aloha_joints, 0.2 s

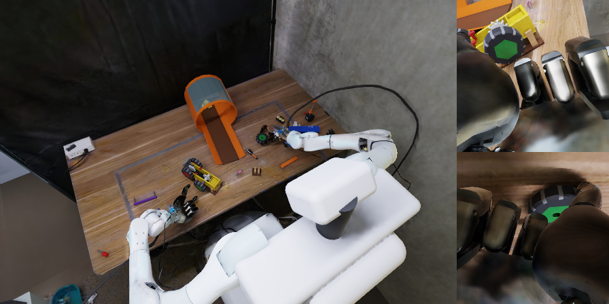R joints -34 -72 -57 -109 17 -32 -22, 555 -297 9, 36 54 -76, -84 54 -1, 68, tips 28 -120 247, 29 -206 248, 32 -137 143, 51 -142 133, 63 -143 118. L joints 68 66 5 -102 -127 57 23, 415 204 98, 42 -91 0, -31 -15 -94, 82, tips -52 121 237, -54 217 236, -17 148 143, 1 156 132, 19 160 122. Camera -127 333 1249, 48 -28 -83, -50 -86 0
[1.195, 1.147, 0.093, -1.786, -2.214, 0.992, 0.409, 0.87, -0.052, 0.121, 0.237, -0.054, 0.217, 0.236, -0.017, 0.148, 0.143, 0.001, 0.156, 0.132, 0.019, 0.160, 0.122, -0.591, -1.260, -1.000, -1.910, 0.301, -0.561, -0.392, 0.72, 0.028, -0.120, 0.247, 0.029, -0.206, 0.248, 0.032, -0.137, 0.143, 0.051, -0.142, 0.133, 0.063, -0.143, 0.118]

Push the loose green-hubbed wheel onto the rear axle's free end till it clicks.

[1.195, 1.147, 0.093, -1.786, -2.214, 0.992, 0.409, 0.90, -0.052, 0.121, 0.237, -0.054, 0.216, 0.236, -0.017, 0.148, 0.143, 0.001, 0.156, 0.132, 0.019, 0.160, 0.122, -0.592, -1.260, -1.003, -1.906, 0.296, -0.562, -0.390, 0.27, 0.028, -0.120, 0.247, 0.029, -0.206, 0.248, 0.032, -0.137, 0.143, 0.051, -0.142, 0.133, 0.063, -0.143, 0.118]
